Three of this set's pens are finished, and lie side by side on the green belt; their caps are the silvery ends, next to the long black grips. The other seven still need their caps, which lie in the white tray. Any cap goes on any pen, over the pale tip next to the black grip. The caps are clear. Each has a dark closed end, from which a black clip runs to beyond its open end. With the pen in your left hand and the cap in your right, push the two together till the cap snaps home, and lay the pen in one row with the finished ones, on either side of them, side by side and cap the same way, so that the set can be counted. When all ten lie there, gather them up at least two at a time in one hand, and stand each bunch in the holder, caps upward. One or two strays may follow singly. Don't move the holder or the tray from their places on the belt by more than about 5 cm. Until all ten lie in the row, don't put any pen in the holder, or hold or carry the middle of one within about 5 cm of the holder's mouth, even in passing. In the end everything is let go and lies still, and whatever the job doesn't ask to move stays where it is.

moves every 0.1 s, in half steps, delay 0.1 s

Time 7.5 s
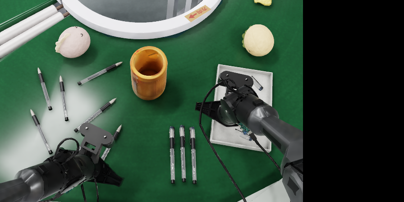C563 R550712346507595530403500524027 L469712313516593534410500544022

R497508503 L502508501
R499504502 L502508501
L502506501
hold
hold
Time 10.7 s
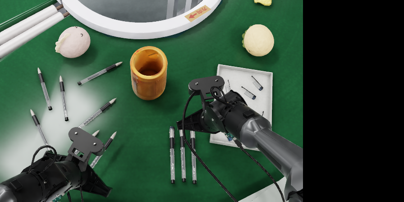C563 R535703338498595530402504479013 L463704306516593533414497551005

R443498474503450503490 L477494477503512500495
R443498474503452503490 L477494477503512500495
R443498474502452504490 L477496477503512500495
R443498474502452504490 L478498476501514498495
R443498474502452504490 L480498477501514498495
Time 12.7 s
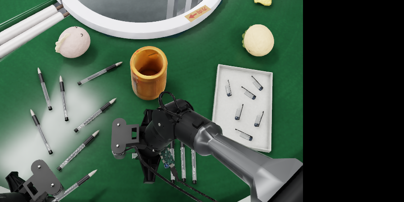C563 R493700316470595499505500400013 L446699287527593525435498576005

R445498463496454502490 L487504478496510499495
R448496463496454502490 L487504478496510499495
R462498470495470503490 L493506483497508497495
R468498472495474503490 L495506485497506497495
R467496474495476503490 L496506486497506497495
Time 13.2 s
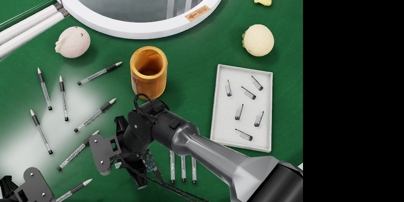C563 R483699311472596491535501406013 L443698284528593523441498581005

R473496479495482503490 L499506489494504498495
R479496479495486503490 L501508490494502498495
R482496479495488503490 L502506491495502496495
R479496479495492503490 L508506497
R479496479493496502490 L516508500495500496495
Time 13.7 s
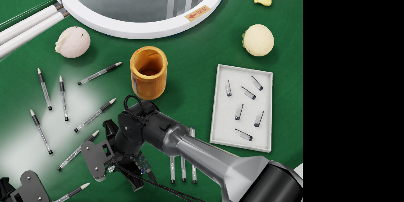C563 R479699309473596489546502411013 L442698283529593523444497583005

R483498483493498502490 L514508502495498496495
R485498481493500502490 L516506506495498496495
R485498481493502502490 L518506510
R486496483493502502490 L515506510
R486496485493502502490 L515504513
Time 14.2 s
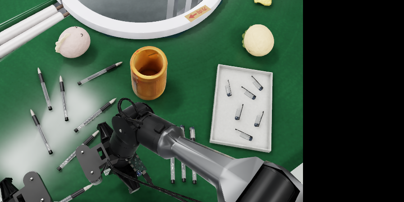C563 R477699307473596488548502412013 L443698282530593522445498583005

R488496487493502502490 L514502515
R491498486493504502490 L512502513
R493498486493504502490 L508504512
R495496488493504502490 L506504511
R495496490493502502490 L506504511
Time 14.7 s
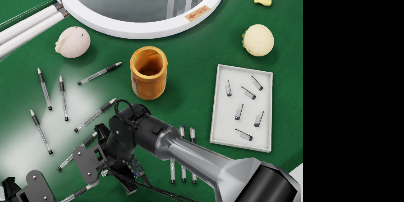C563 R476699306473595488548502412013 L444698283530593522445498583005

R495498490493502502490 L506504511
R495496490493502502490 L506502508
R495496490495502503490 L505500504
R497498492 L504498501
R497498495
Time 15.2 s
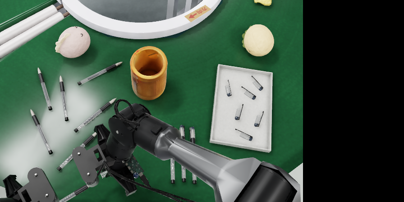C563 R475699306472595486548501412013 L445698284530593522444499583005

hold
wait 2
R500500497 L502502501
R498500496 L505502504
R495500496 L506500505
R494500495 L506500505
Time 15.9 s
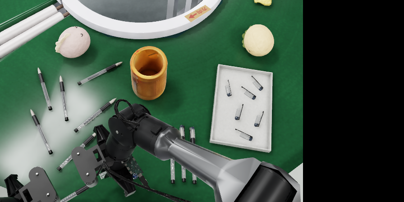C563 R475699305472595485548501412013 L446699284530593521444499583005

R495498496 L503500505
R494500498 L502500504
R496500499 L502500504
hold
hold
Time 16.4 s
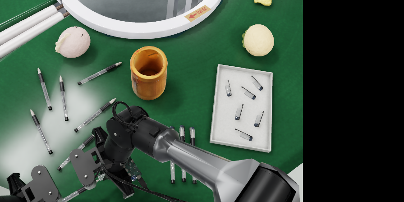C563 R474699304472595485548500412013 L447699285531593521444499583005

hold
R496498502 L500498503
R496498502 L503498503
R494498500 L505500504
R490498499 L506500505
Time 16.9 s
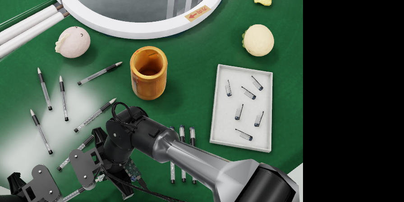C563 R474699303472595485547500412013 L447698285531593521444500583005

R489498498500494500490 L506500508
R487500497501488498490 L506500508
R487502497501486498490 L508500507
R488500495501484498490 L508500507
R490498496502488501490 L508500507
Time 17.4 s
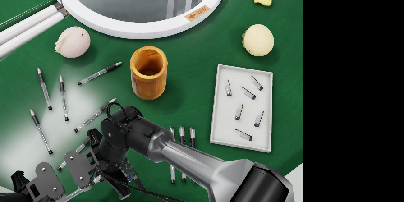C563 R472699303473595483550499414013 L449699286530593521443500582005

R488496495502492501490 L508498509
R490498496502494501490 L505496507
R491496498 L503496505
R490494496 L503496505
R491494498 L503494505
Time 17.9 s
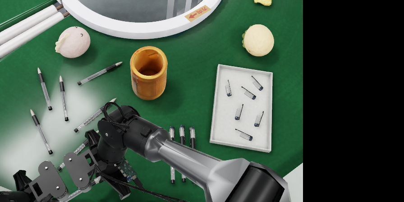C563 R472700302475595482553498415013 L449699287530593520443501582005

R490494496 L503494505
R491494498 L502496504
R493496496 L502496504
R493496496 L502496504
R493496496 L502498504
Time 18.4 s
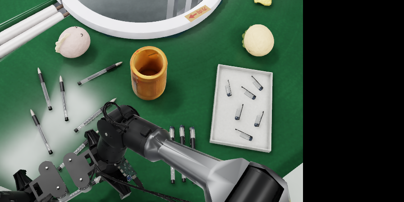C563 R472699303475595482554498416013 L449699287530593520443500582005

R493496496 L502498504
R494496498 L502498504
R494498498 L502498504
R494498498 L502498504
R494498498 L502498504
R494498498
R496498499 L502498501
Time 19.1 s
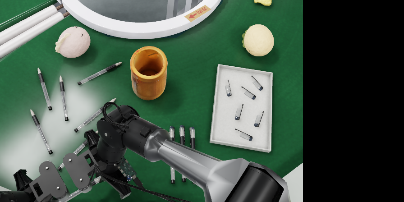C563 R472699303476595482555499416013 L449699287530593520444500583005

R496498499
R496498499
R496498499
R496498499
R496498499
R496498499
R496498499
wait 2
R500498500500500503514 L498500499
R503498503500500503514 L497500497
R515490510502500501510 L497500497
R544486528 L492508488
R578490547501510490500 L504512490490492502495
R602496560499518489500 L520514496487484499495
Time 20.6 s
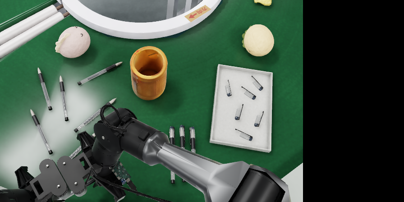C563 R468696301470594483556503417025 L451698289532592524444498583005

R601508551496518486500 L520514496487482499495
R608516549496520483500 L525518498489478501495
R611520549496524483500 L533520502489478501495
R620522551494528482500 L539520507489474501495
R602522544496524483500 L524516505492478503495
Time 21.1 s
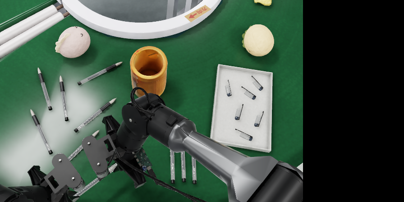C563 R481694309469594486545502411025 L459699291533591524435503576005

R604524542497526482500 L523514504493478505495
R611526546497528482500 L527514508495476506495
R621528550496534480500 L535516512498472506495
R627530552494536482500 L538516514499470507495
R630530549494538482500 L538514517501468508495
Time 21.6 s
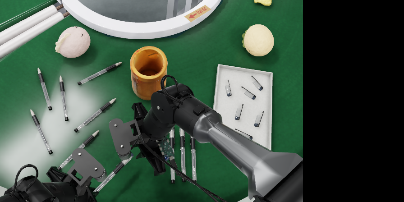C563 R494694318470595492530501404025 L470701294529592526424506564005

R622528543494536482500 L532510518501470508495
R621528541494538482500 L533510520502468510495
R623528541494540482500 L531508522504468511495
R614528533493536483500 L520508520504470514495
R616530532492538482500 L520506523505468515495
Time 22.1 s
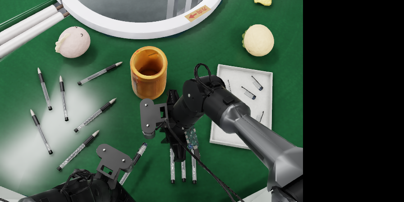C563 R510695327472596499506501400025 L483703297522593530412506547005

R618530531492540482500 L525504527507466517495
R605528522492534485500 L512500523505472515495
R607528524492538485500 L515498526505468515495
R611528525492542485500 L522496532507464517495
R618528529492550485500 L535496536507458514495
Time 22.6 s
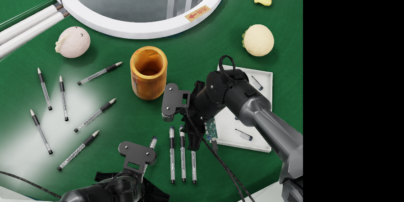C563 R522696335474597505483500402025 L495707300513594533404503529005

R620530527492550485500 L537492540508456512495
R596528512492536485500 L509486532508468512495
R591528508491536486500 L501482530506472511495
R591530508491540486500 L496478529508474509495
R585528505492534488500 L490474523509478508495
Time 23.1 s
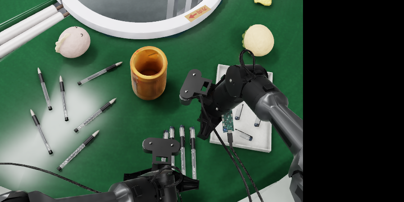C563 R534697341478597511457501410025 L508710305505594534400503508005

R584528504492534488500 L483474520509482508495
R581530501492534488500 L479474518508484509495
R581530501492534488500 L476474519508486509495
R572528496492524488500 L469470518508488509495
R568528495492522488500 L463474515509492511495
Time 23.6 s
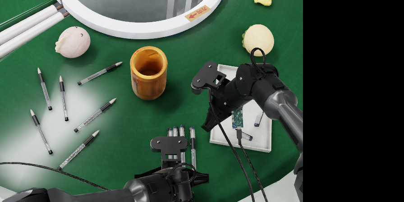C563 R540697345481597516439501421025 L513712307504594534400504500005

R566528494492522488500 L461480514509494511495
R568528495491524489500 L460484513509494511495
R565528493491520489500 L460484513508494512495
R560526492492516488500 L457490513508494512495
R560528492492514488500 L457494513508496512495
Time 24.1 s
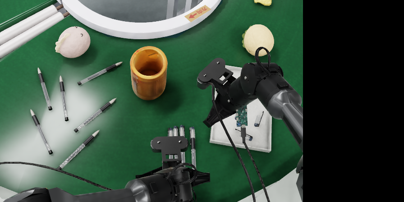C563 R543697346483597518430501428025 L513712307504594534400505498005

R559528490492514488500 L457498513507496514495
R557528489492512488500 L454496510508496515495
R556528488491508486500 L451494510507496517495
R554528486491506486500 L451492510507496517495
R552526487491504486500 L450492509507496517495
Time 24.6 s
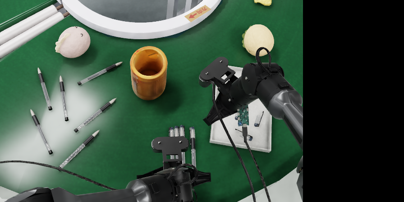C563 R544697347484597519427501432025 L514713307505594535400506498005

R552526487491504489500 L450490509505496515495
R543524487492504491500 L450490509505496515495
R528518490492502493500 L454492510505496515495
R512510492495500496500 L462492507505496512495
R504506495 L475492505503496508495
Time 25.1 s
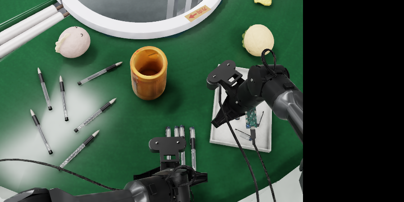C563 R550700346489598517425503434025 L511713307503593536400503498005

R501502496 L480492504502498507495
L487492502
L493494502
L499494502
L503494503
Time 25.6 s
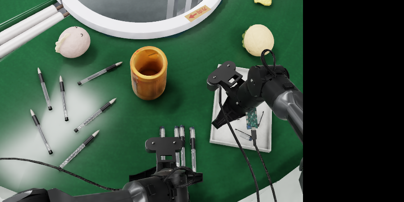C563 R551700345489598516426503433025 L508713307498593537400499497005

L503494503
L503494503
L505494504
L505494504
L503494503
L503494503
L503496503
L503496503
L506490502
L507486501
L514486502
L521486500
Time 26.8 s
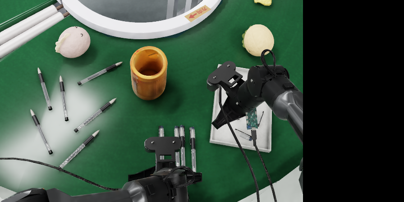C563 R551700345489598516425503433025 L508712308497593537400498497005

L521490500
L518500497
L518508497
L515514495
L512516495
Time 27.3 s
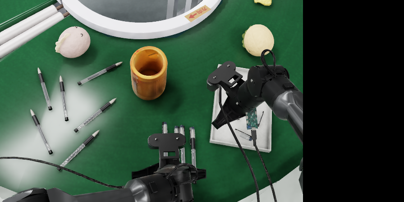C563 R551700345489598516425503433025 L510710309498592538400499497005

L511514494
L511510494
L511508494
L511506494
L511508494
L511508494
L511506494
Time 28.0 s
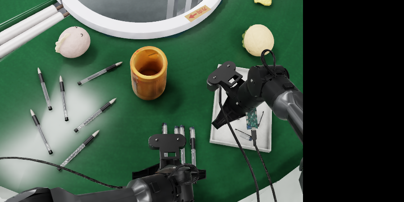C563 R551700345489598516425503433025 L510712309497593538400498497005

L510502495
L508500497
L506500500
hold
hold
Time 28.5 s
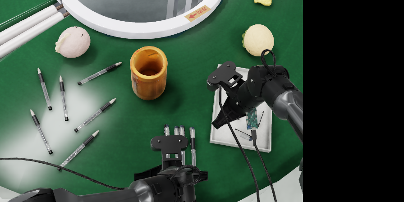C563 R551700345489598516425503433025 L511712308498593537400499497005

hold
hold
R502502501500510500500 L500500500500500500514
R505504504500518500500 L500500500500500500505
R509506505501532498500 L500476500
R511508509503540500500 L498452499
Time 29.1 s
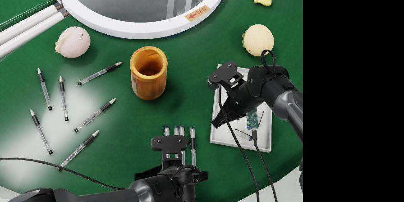C563 R551701345490598516421502439025 L511712308498593537400499497011

R511510512506546500500 L477444502496506502500
R508510515507546501500 L456442502490514505500
R507510514508544499500 L432458505486526507511
R507510514508542499500 L408478508482532508511
R502508513508530499500 L423492507485526508505
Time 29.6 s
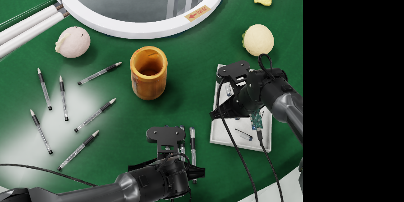C563 R555702345497598519405504468025 L506703308501595532400499506017

R504506514507528501500 L427498505487528502500
R502506515509530502500 L424502505489530498500
R502506515510526501500 L431504503489528498500
R504508514510528501500 L428504506493528496500
R504508514510528501500 L424504505495530493500
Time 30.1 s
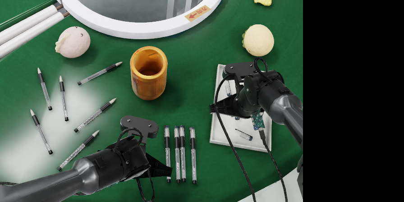C563 R557704346502598522400504491025 L490702310504597523403498525020

R502506515510526501500 L425504507495530493500
R502506515511526502500 L424504508499528492500
R502506515511526502500 L423506507501528490500
R502506515513526503500 L421508505504528490500
R502506515510522504500 L421508508508526491500
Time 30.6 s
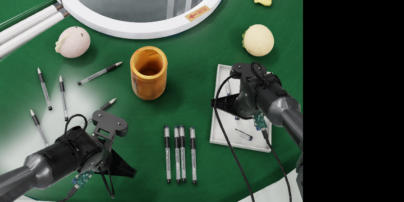C563 R559705347506597525401503514025 L474701311512597519410503544020

R502504515510520504500 L420506510511526491500
R500504516511516502500 L421506511514524491500
R498502514510512501500 L427508511514522493500
R498502514510508501500 L437508509515516495500
R497500513507504501500 L450508509512512495500
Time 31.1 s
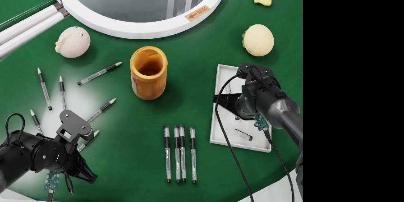C563 R560706347508596527404500529025 L456701312520595523420503560020

R497500513506500500500 L460512510511508496500
R495500512507498498500 L468514509508506497500
R495500512507496498500 L478514507507502498500
R494498513507496498500 L489520506
R494496513504494498500 L496526505501494496500
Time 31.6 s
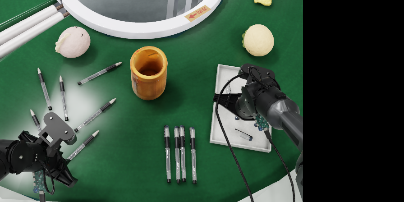C563 R560707348509596528405499533025 L449701313523594527426498567020

R494498510504496498500 L499528504500494494500
R496498507 L499526504498494496500
R498496509 L500530503497494497500
R499496504 L500532503497492497500
R499498502 L499536502497492497500
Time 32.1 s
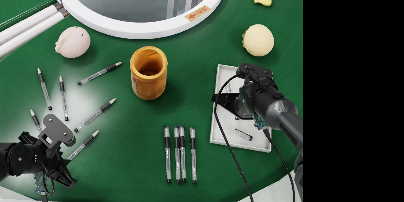C563 R560707349509595530405499530025 L449703314524593529426498567020

R500498503 L499530502497494497500
L499526502497494497500
L499522502497494497500
L499520502496492499500
L497520500494492498500
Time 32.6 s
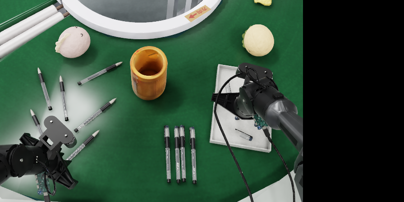C563 R560707349509595530405499531025 L449705314524593529426498567020

L497520500494492498500
L499514502497494497500
L500508500
L500504500
hold
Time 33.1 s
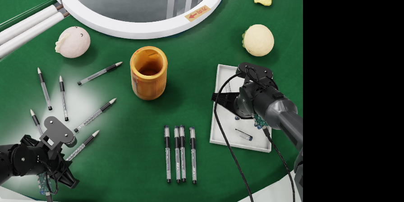C563 R560707349509595530405499531025 L449707314524593528424500565020

hold
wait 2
R500508500 L498510499
R500516500 L497516500
R500520500 L499520502
R501516498 L499512502
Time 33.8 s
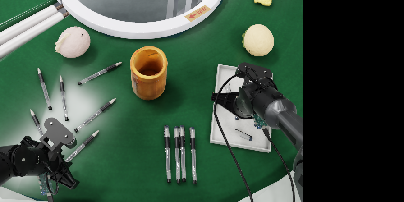C563 R559708349509595531405499531025 L448709314524593528424500565020

R501518496 L499512502
R501520493 L500512500
R502522491 L500514500
R501522490 L500512500
R501518490 L501510498
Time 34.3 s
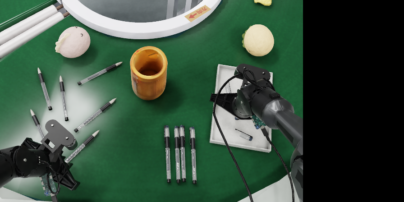C563 R559710350509595531405499531025 L448712314524593528424500565020

R501514490 L501506498
R501510490
R501508490
R501508490
R501508490
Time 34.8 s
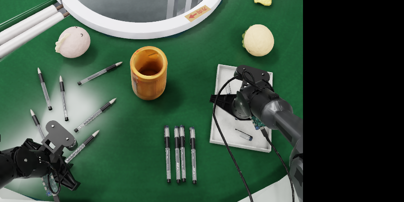C563 R559711350509595531405499531025 L448713314524593529424500565020

R501506493
R500504494
hold
hold
hold
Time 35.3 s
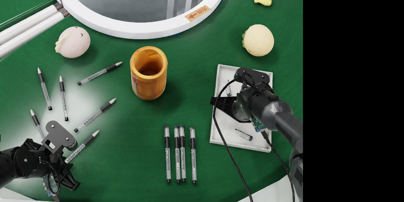C563 R560712349509595530405499531025 L448713314524593529424500565020

R500498500500500500475 L500500500500502500480
R500498500500500500475 L500500500500502500480
R500498500500500500488 L500500500499500502493
R500498500500500500488 L501500498499500502495
R500498500500500500488 L500500500500500500495
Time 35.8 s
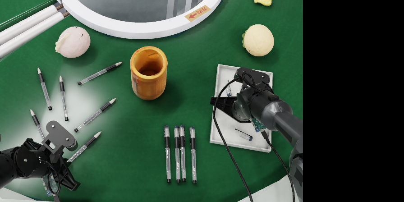C563 R560712349509595530405499531012 L448713314524593529424500565005

L500500500500500500495
hold
hold
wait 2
R500480500 L500480500
R500460500 L500460500
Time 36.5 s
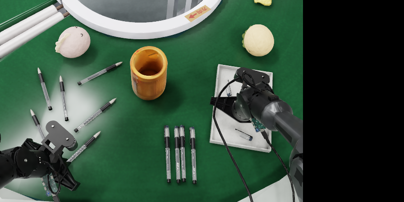C563 R560712349509595530405499531013 L448713314524593528424500565005

R488452495498490499490 L501452498
R474452490500480497490 L501448498504502498495
R458464482500468497490 L500460494504504498495
R446474477501460496490 L499468492504504498495
R443486471500456494490 L499476489504504498495
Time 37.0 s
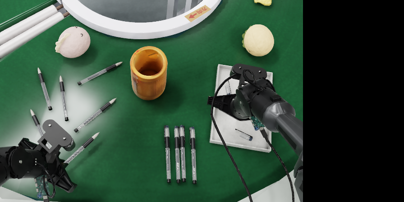C563 R556705347507595531402501520013 L448707311524594526425501566005

R441496467498454496490 L498482487504504498495
R440498469500454497490 L494488482503506500495
R438496470501452498490 L494492479503506500495
R439494473501452498490 L496492478503506500495
R439496473503452500490 L496492478
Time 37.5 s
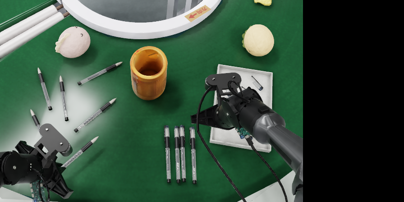C563 R544703341500595531401504487013 L447704308525593526427500569005

R439496473502452501490 L496492478501504498495
R437496472502454501490 L496494478500506500495
R437496472500454503490 L496494478500506500495
R439496473502454504490 L497494479501506498495
R440498472502452504490 L496494478
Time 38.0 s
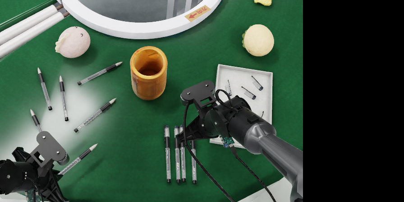C563 R532702335490595529411504454013 L446703303526593526430500571005

R440498472499454504490 L496494478501506498495
R439498473499454504490 L497494479
R439496473499454504490 L498496477498504499495
R437494472498454506490 L498496477498504499495
R437494472496454505490 L497496476498506499495
